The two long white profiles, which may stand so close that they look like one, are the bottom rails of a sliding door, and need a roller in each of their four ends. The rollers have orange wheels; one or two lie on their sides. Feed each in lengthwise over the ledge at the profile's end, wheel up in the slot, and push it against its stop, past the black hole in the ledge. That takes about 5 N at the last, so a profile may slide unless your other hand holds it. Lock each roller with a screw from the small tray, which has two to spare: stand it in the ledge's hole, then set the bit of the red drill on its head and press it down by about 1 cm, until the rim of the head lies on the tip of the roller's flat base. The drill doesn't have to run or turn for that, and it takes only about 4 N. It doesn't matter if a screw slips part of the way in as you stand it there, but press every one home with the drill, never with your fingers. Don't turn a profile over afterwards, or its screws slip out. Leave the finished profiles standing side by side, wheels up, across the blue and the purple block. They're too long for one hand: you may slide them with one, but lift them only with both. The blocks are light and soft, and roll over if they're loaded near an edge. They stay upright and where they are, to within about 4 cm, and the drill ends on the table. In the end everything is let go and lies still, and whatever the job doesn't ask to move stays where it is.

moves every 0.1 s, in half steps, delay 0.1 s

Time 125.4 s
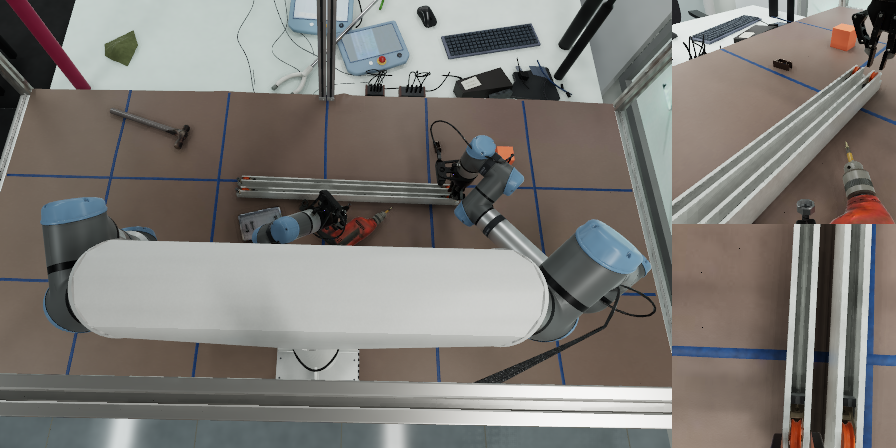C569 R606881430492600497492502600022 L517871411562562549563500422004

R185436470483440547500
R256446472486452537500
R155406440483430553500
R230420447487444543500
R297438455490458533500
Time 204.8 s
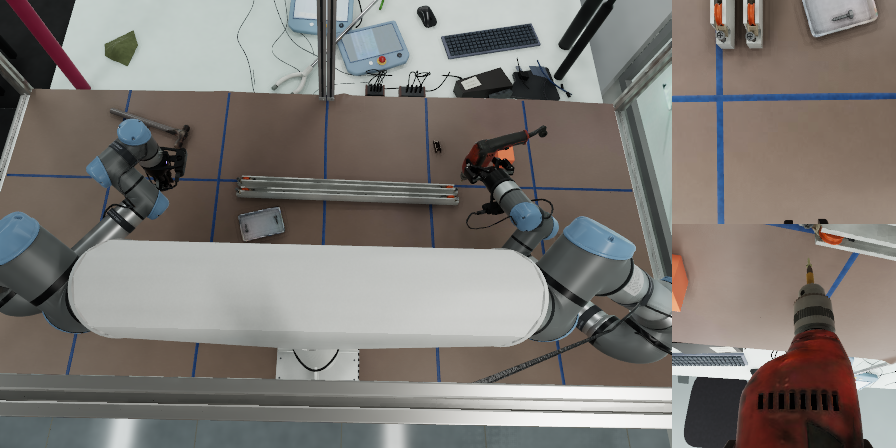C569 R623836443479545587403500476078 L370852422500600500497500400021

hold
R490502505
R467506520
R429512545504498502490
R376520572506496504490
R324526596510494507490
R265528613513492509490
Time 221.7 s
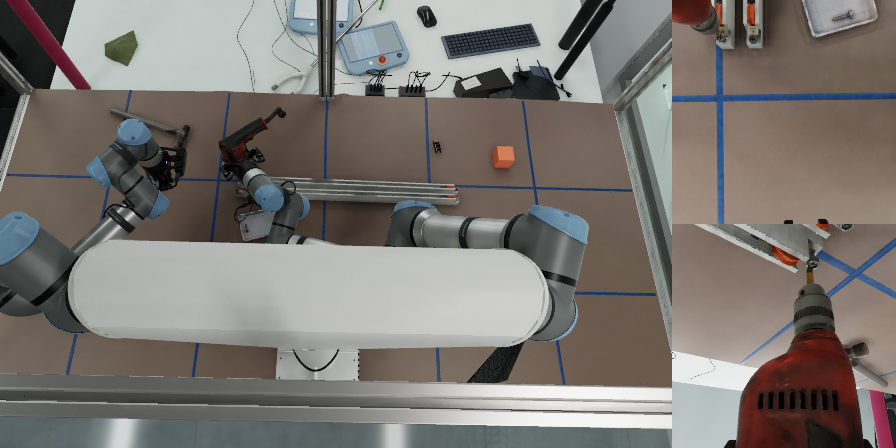C569 R421849452451545575416500445078 L370852422500600500497500400021

R498512496
R498510496
R498512496
R498512494
R498512494
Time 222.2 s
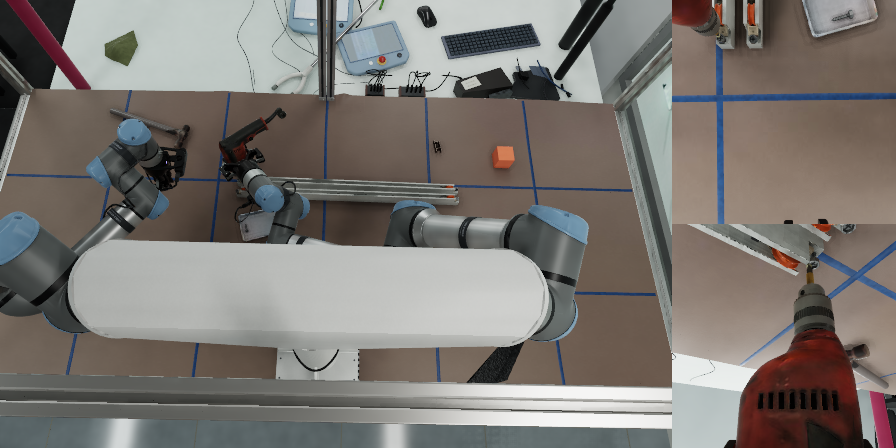C569 R421851452451545575416500445078 L370852422500600500497500400021

R498512494
R498510494
R498508494
R500508494
R500508494
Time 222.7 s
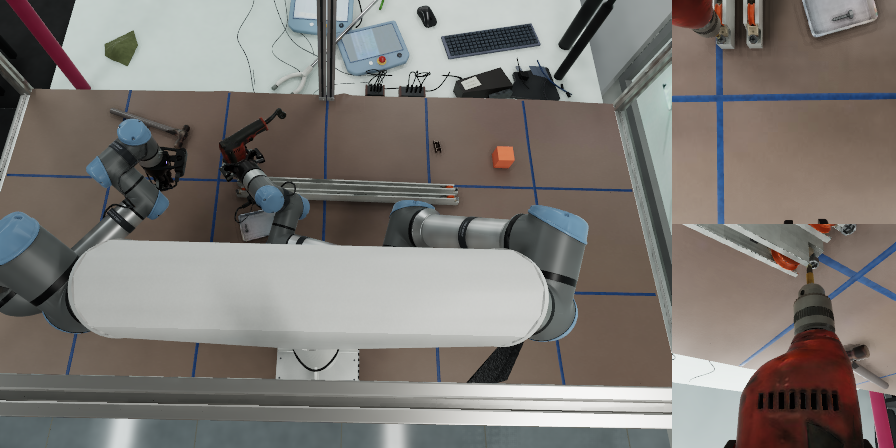C569 R420851452451545575416500445078 L370852422500600500497500400021

R500508494
R500508494
R500508494
R500508494
R500508494
R500508494
R500506496
R500506498
R500506498
R502504500
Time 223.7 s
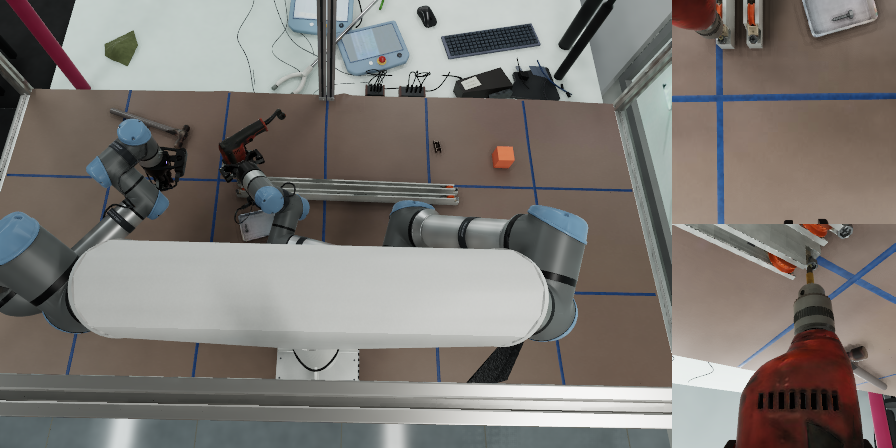C569 R420852451451545574417500445078 L370852422500600500497500400021

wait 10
R502504502
R502504502
R502504502
R502504502
R502504502
R502504502
R502504502
R502504502
R502504502
hold
hold
hold
hold
hold
R500484502
R500450502
R500430502
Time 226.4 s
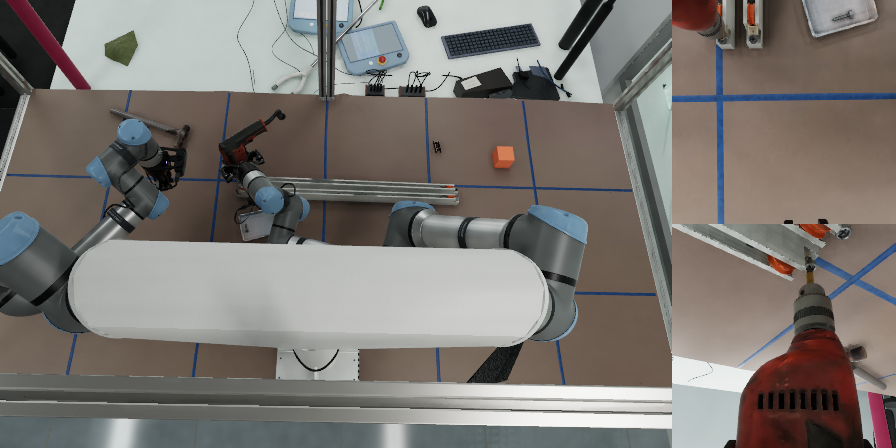C569 R420852451451546574417500445078 L370852422500600500497500400021

R500432502
R498438506
R500460506
R500474506
R500480506
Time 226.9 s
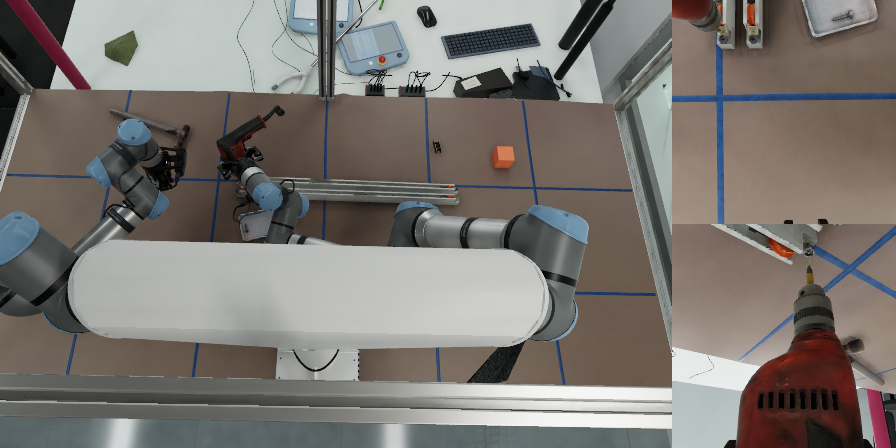C569 R420845451451546574417500445078 L370852422500600500497500400021

R500484506
R500486506
R500486506
R500486506
R500488506
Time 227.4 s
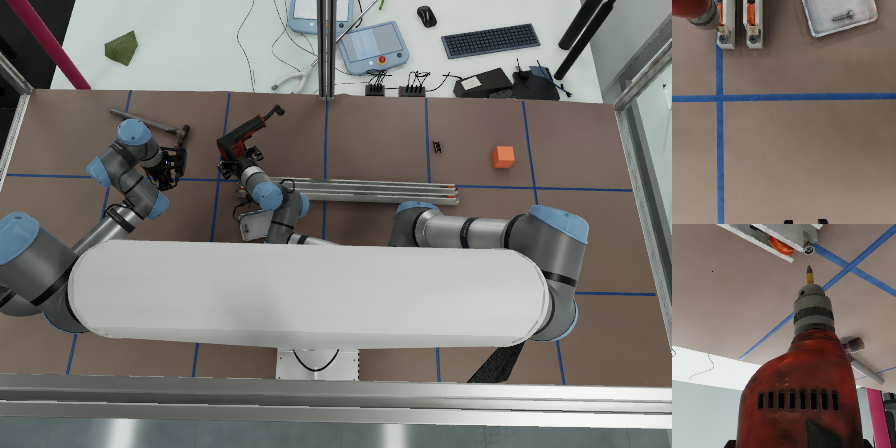C569 R420844451451546574417500445078 L370852422500600500497500400021

R498490506
R498492504
R498492504
R498492504
R498490504
R498490504
R498490504
R498490504
R498490504
R498490502
R498492502
R498494500
hold
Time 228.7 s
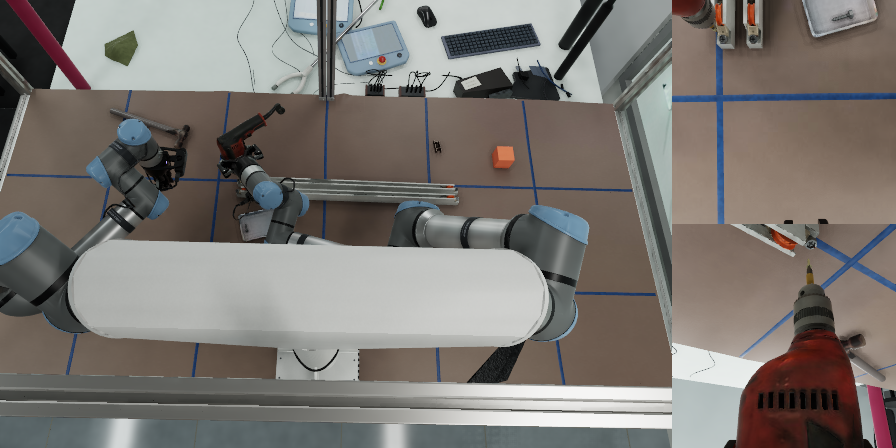C569 R420844451451546574417500445078 L370852422500600500497500400021

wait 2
R497456518
R499380548
R502342562
R501360554
R502400538
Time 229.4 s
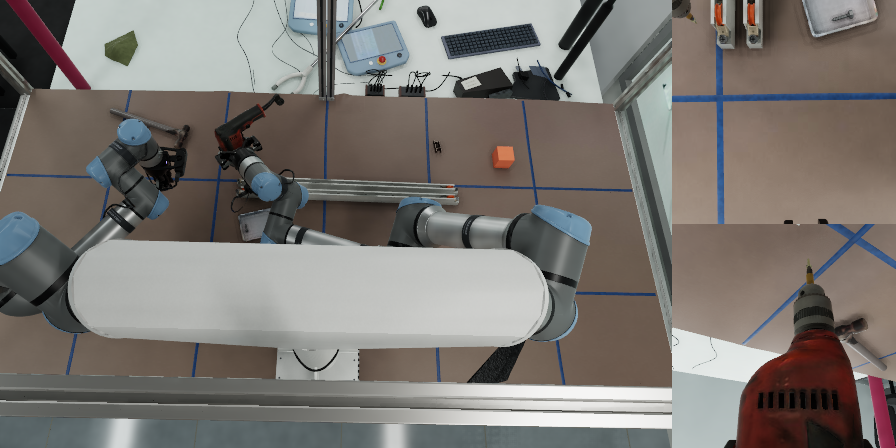C569 R420833456451545574417500445078 L370852422500600500497500400021

R501444520
R501474508
R500488504
R500496500
hold
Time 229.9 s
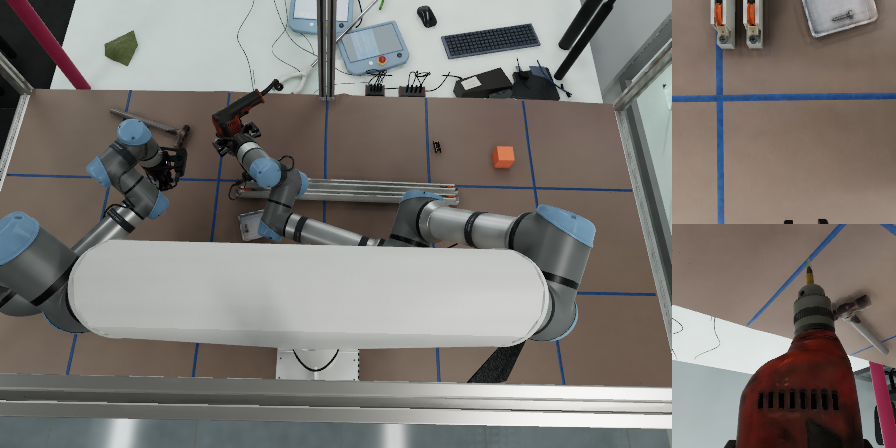C569 R420823459451545574417500445078 L370852422500600500497500400021

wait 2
R504506498500498498490
R514518495501496488490
R532536492502492474490
R557562484503488456490
R583584477504482440490
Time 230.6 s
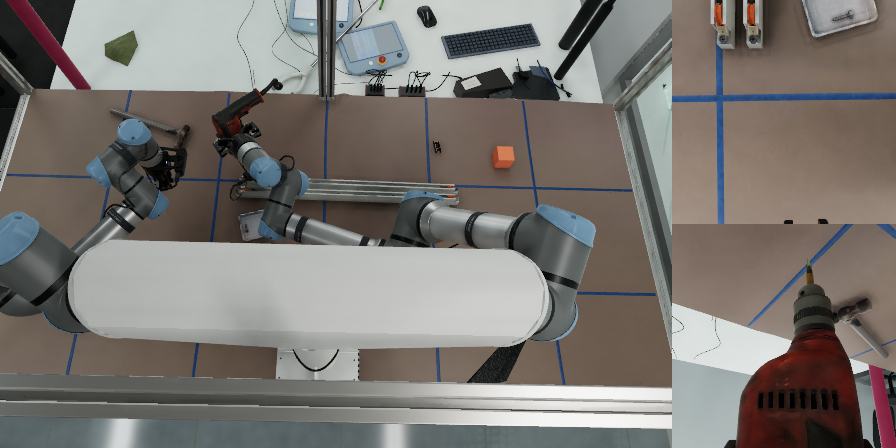C569 R421824459452547574418504444078 L370852422500600500497500400021

R608600467505476424490
R635614455502468410490
R661622444500462400490
R684624430497456394490
R703622421493452390490
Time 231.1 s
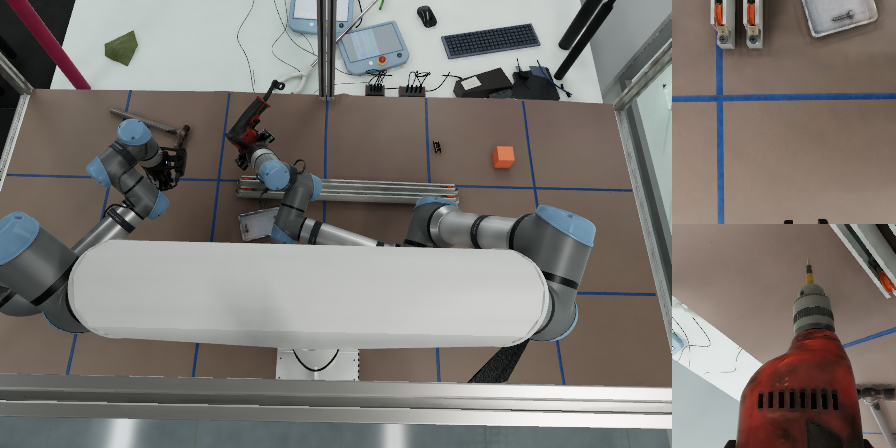C569 R440840453466564569437539433078 L370852422500600500497500400021

R719614410489448390490
R672584429489460417490
R677574422485460419490
R681564420481460423490
R693558413479458421490
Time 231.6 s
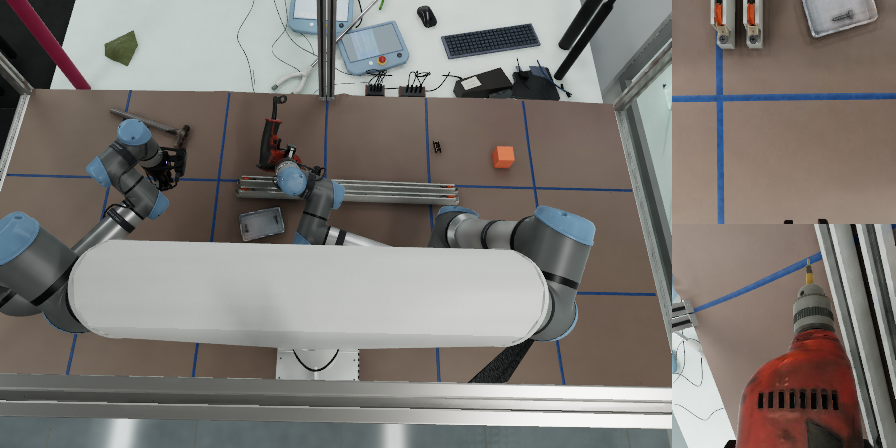C569 R466852443485578560475556421078 L370852422500600500497500400021

R695552409477456423490
R683542414478460431490
R655532424478466443490
R619524442483474459490
R578516461488484473490
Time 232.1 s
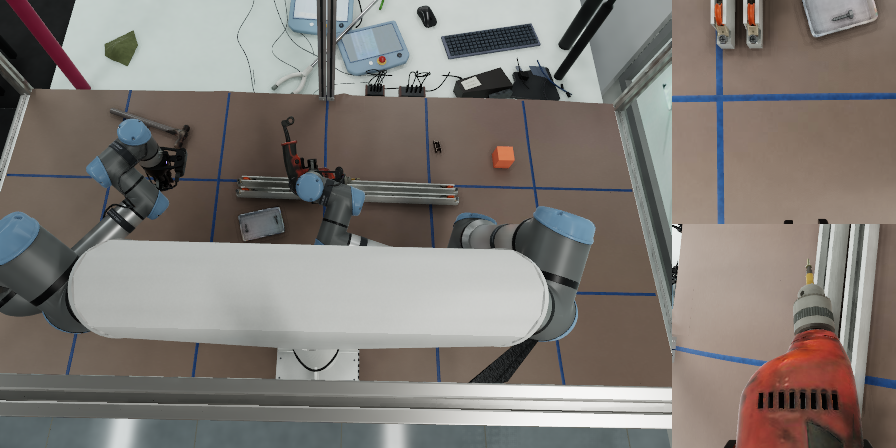C569 R492858431504586551512550414078 L370852422500600500497500400021

R546512475493490484490
R525510484495496490490
R513508491498498494490
R508508493
R506508494
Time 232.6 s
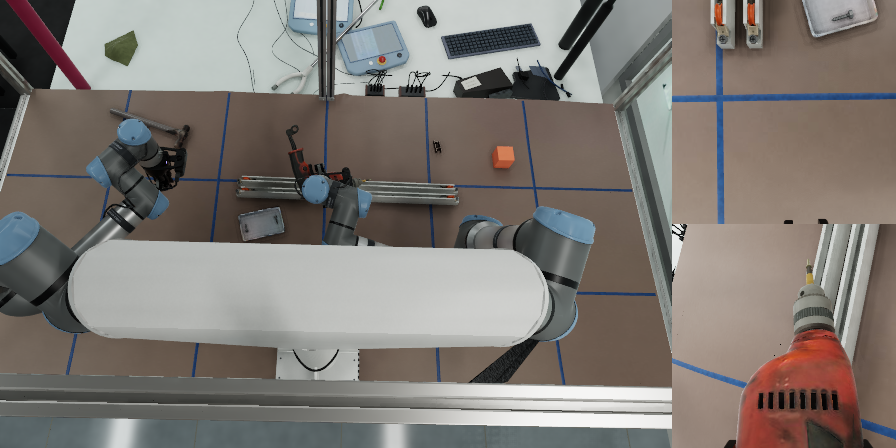C569 R500859428509587548521545413078 L370852422500600500497500400021

R504508496
R504506496
R504506496
R504506496
R504506496
R504506496
R504506498
R502506498
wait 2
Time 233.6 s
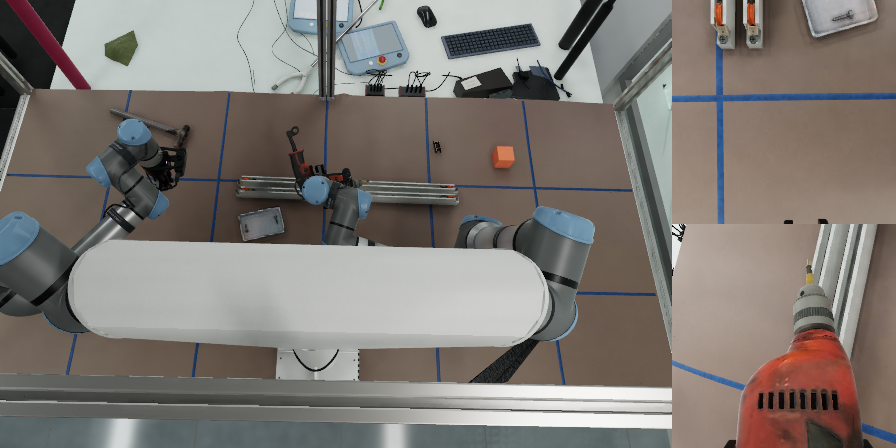C569 R500860427510587547521545413078 L370852422500600500497500400021

hold
R513518483495494492490
R548560441484482471490
R595606386470464444490
R636638335457448421490
R619616356462454432490
R629608349457452431490
R608580377464460444490
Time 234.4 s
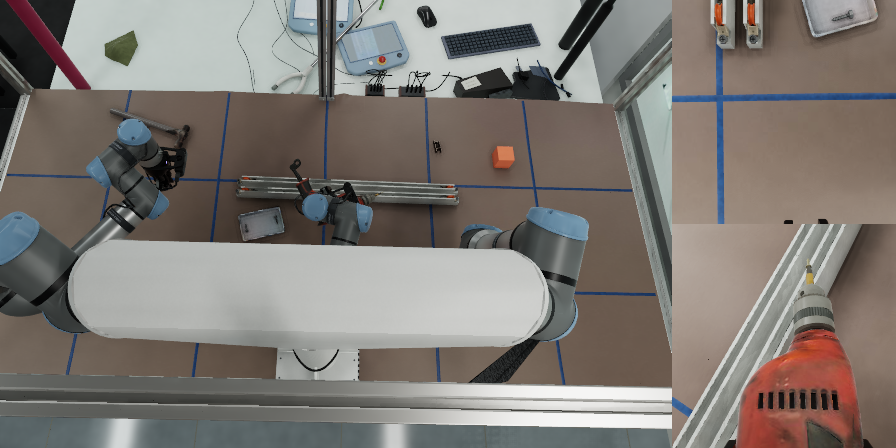C569 R515876409529589537549519415078 L370852422500600500497500400021

R580556411473470460490
R552534441482482473490
R528518468491490487490
R513508483495496492490
R506502494
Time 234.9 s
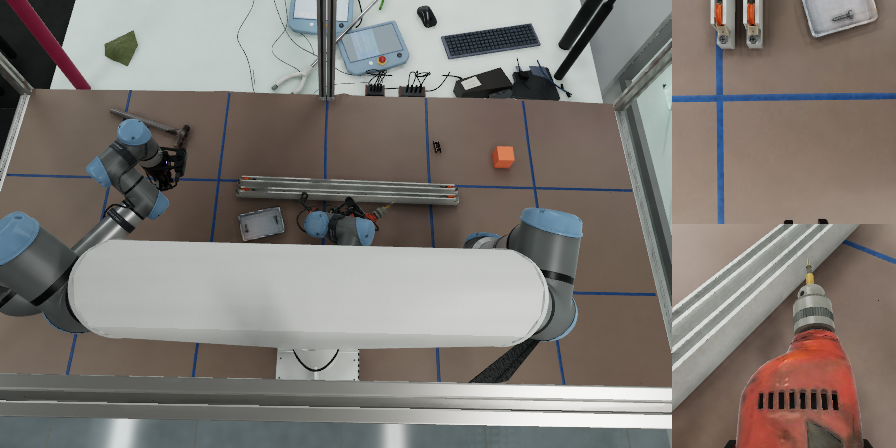C569 R524883398540586531561501420078 L370852422500600500497500400021

R504500496
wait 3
R500508500
R500514500
R500520500
R500526500
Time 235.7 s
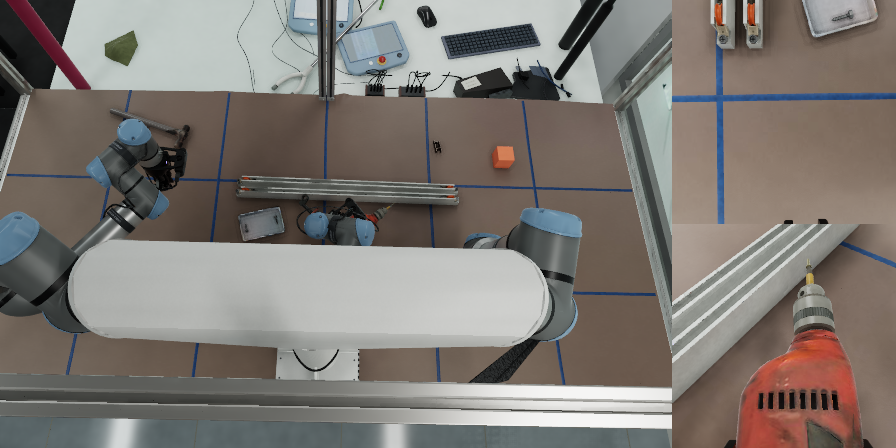C569 R525884398540586531561500421078 L370852422500600500497500400021

R500526500
R500526500
R500524502
R500522502
R502518502
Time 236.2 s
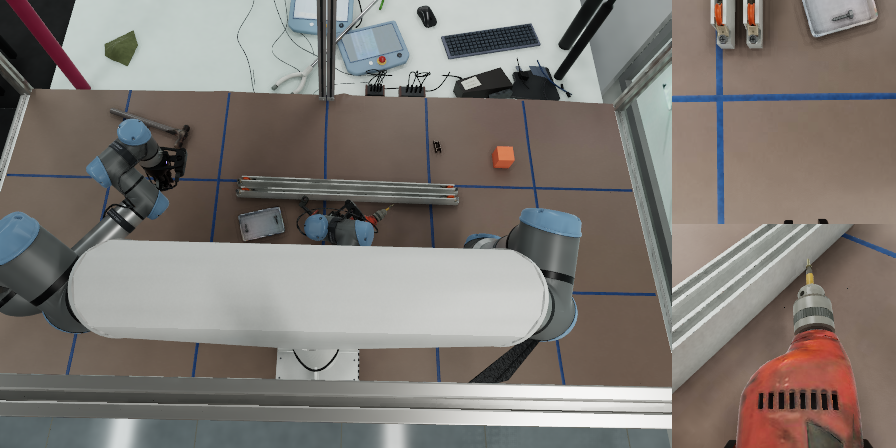C569 R525887398540586531561500421078 L370852422500600500497500400021

R502516500
R502516500
R502516500
R502514500
R502514500
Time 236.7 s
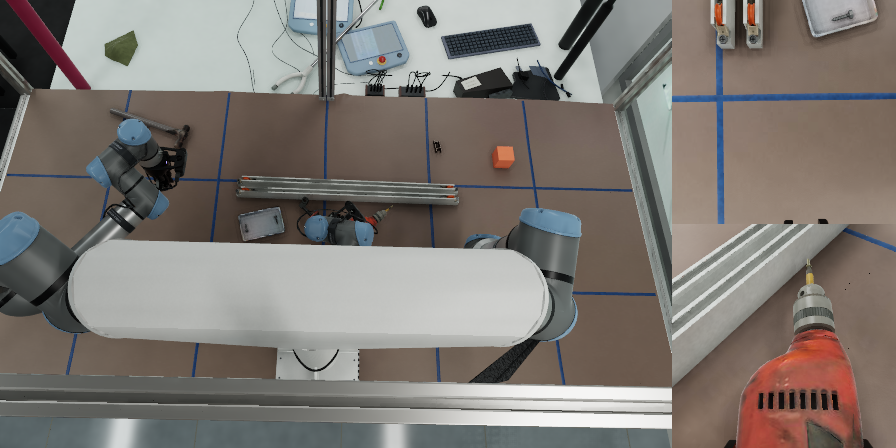C569 R525889398540586531561500421078 L370852422500600500497500400021

R500512500
R500512500
R500510500
R500510502
R500510502
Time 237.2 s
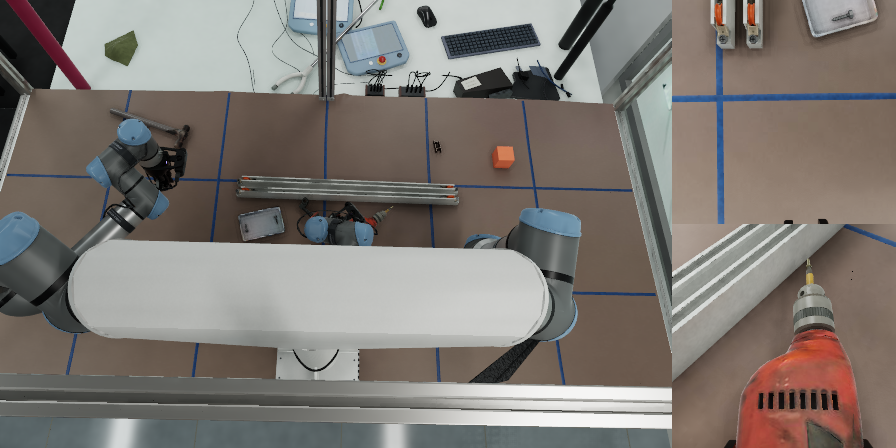C569 R525891398540586531561500421078 L370852422500600500497500400021

R502510502
R502510500
R502510500
R502510500
R502510500
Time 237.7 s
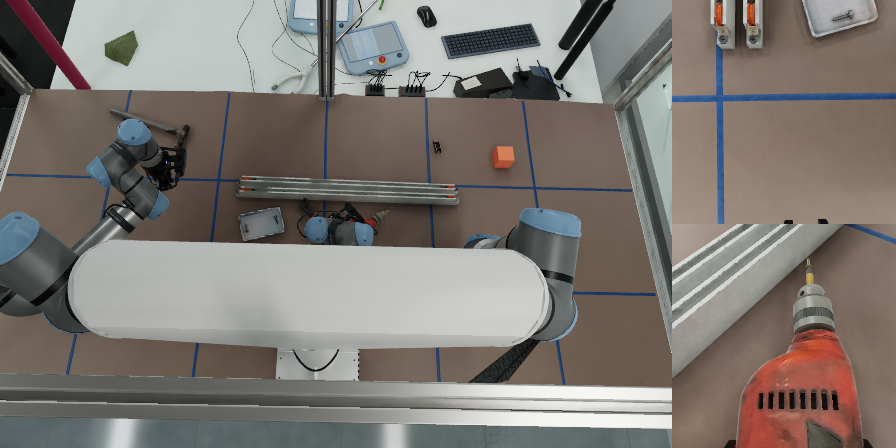C569 R525892398540586531561500421078 L370852422500600500497500400021

R500510500
R500508500
R500506500
R500504502
hold
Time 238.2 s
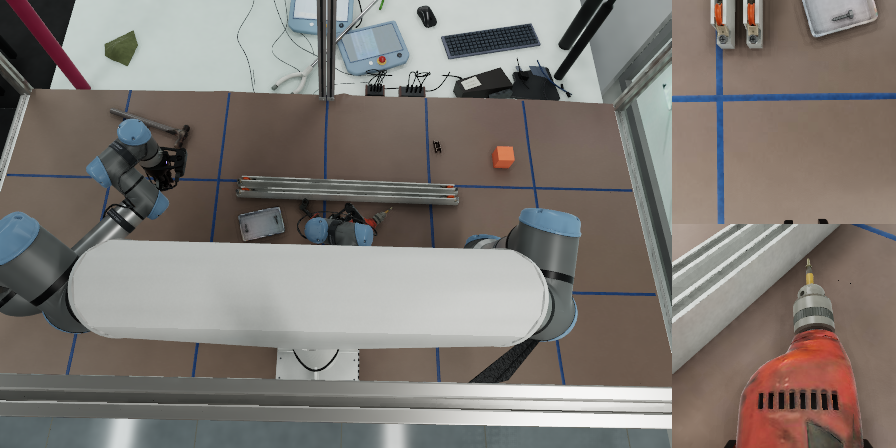C569 R525893398540586531561500421078 L370852422500600500497500400021

hold
R500500500500500500514
R500500500500500500510
R500500500500500500510
R500500500500500500510
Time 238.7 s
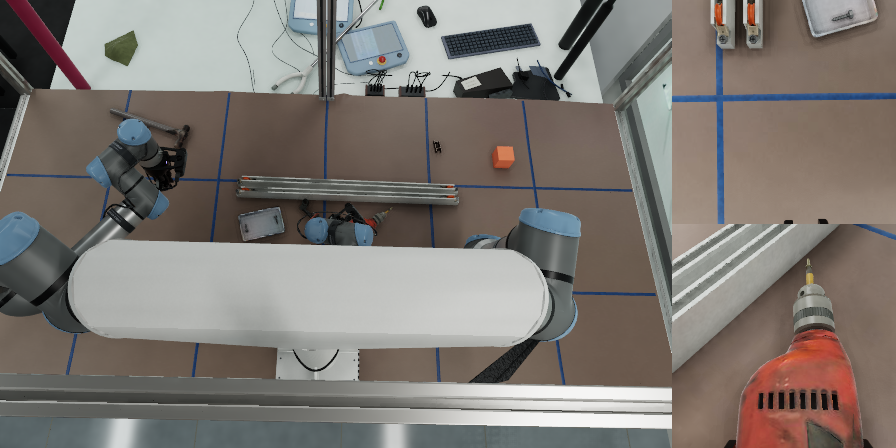C569 R525893398540586531561500421078 L370852422500600500497500400021

R500500500500500500510
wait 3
R498466500
R500404500
R502372500
R502386502
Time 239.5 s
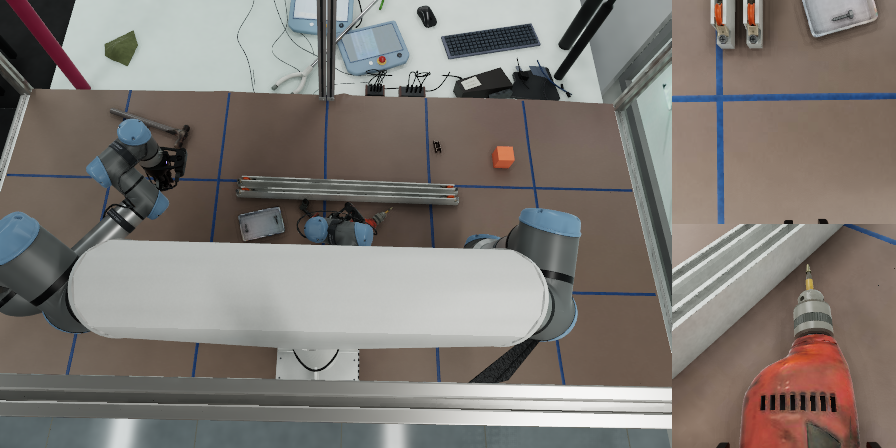C569 R525889398540586531561500421087 L370852422500600500497500400021

R504418500
R502452500
R502474500
R502488500
R502494502
